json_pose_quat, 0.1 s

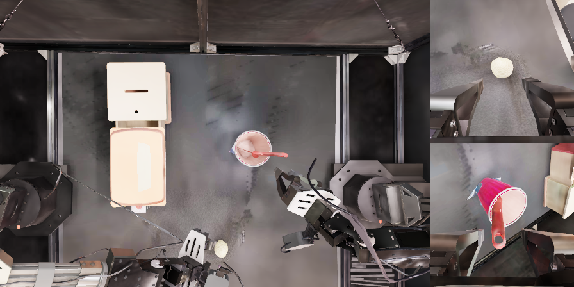R 81 -189 193, 47 40 -79, 21 82 54, 45. L -140 -19 89, -14 -51 -85, -96 28 -1, 52. Camera 148 0 826, 0 -4 -100, 0 -100 4
{"right": {"position": [0.081, -0.189, 0.193], "rotation": [0.205, 0.168, 0.931, 0.252], "gripper": 0.045}, "left": {"position": [-0.140, -0.019, 0.089], "rotation": [0.214, 0.574, -0.772, 0.168], "gripper": 0.052}}

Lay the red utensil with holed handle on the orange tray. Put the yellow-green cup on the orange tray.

{"right": {"position": [0.087, -0.197, 0.196], "rotation": [0.266, 0.176, 0.927, 0.197]}, "left": {"gripper": 0.053}}
